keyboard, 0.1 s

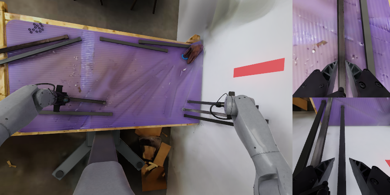R 673 651 -56, 61 79 -3, 7 -1 100, 39. L -215 942 -21, 27 96 -4, -12 0 -99, 20. Camera 967, 28 96 -2, 96 -28 0

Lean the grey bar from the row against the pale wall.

R> a2 r1 L> r2 x20
